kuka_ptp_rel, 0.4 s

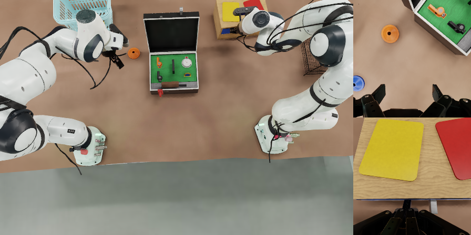R joints -14 17 22 -134 -68 171 69, 570 -378 93, 43 1 -90, 5 -100 1, 0. L joints -12 -19 -19 -147 -8 129 27, 362 309 216, 0 -1 -100, -79 -61 0, 89. Camera -156 16 1217, 20 0 -98, -6 -100 -1

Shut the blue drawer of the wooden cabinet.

R: PTP_REL {A1 -0.63, A2 0.11, A3 0.60, A4 0.03, A5 -0.29, A6 -0.13, A7 0.13}
